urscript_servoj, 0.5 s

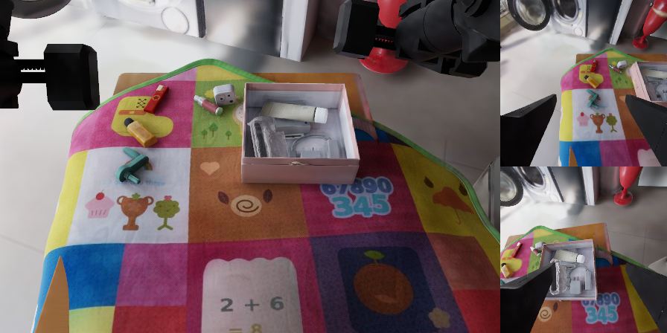R joints 0 91 85 -39 -4 11, 444 -217 245, 70 7 -71, -8 -98 -18, 86. L joints -1 71 73 -44 1 1, 355 219 279, 75 -4 -66, -5 -100 0, 86. Camera -18 -5 572, 63 -3 -78, -5 -100 0
servoj([0.0074, 1.5950, 1.4846, -0.6839, -0.0697, 0.1846]) # right
rq_move(0) # right
servoj([-0.0248, 1.2387, 1.2742, -0.7593, 0.0162, 0.0124]) # left
rq_move(0) # left

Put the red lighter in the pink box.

servoj([-0.1672, 1.2306, 1.3220, -0.7554, -0.0223, -0.0071]) # right
rq_move(1) # right
